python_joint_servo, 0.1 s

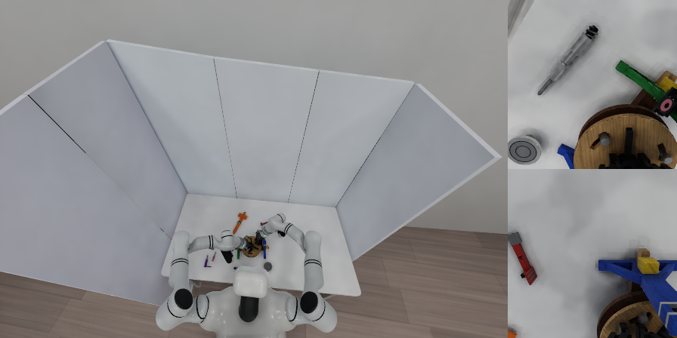R joints 67 97 -139 -50 -87 -61 -59, 377 -27 84, -1 35 -94, -100 -5 0, 13. L joints -62 -93 149 85 119 51 -22, 345 12 86, 20 -30 -93, 83 56 0, 27. Camera -51 -41 1334, 63 2 -77, 2 -100 -2
right.servo_j([1.173, 1.695, -2.420, -0.879, -1.520, -1.065, -1.023])
right.gripper.move(0.013)
left.servo_j([-1.089, -1.628, 2.600, 1.482, 2.085, 0.892, -0.388])
left.gripper.move(0.027)

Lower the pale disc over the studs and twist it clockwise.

right.servo_j([1.174, 1.696, -2.421, -0.881, -1.519, -1.070, -1.019])
right.gripper.move(0.012)
left.servo_j([-1.102, -1.614, 2.602, 1.438, 1.993, 0.868, -0.244])
left.gripper.move(0.000)
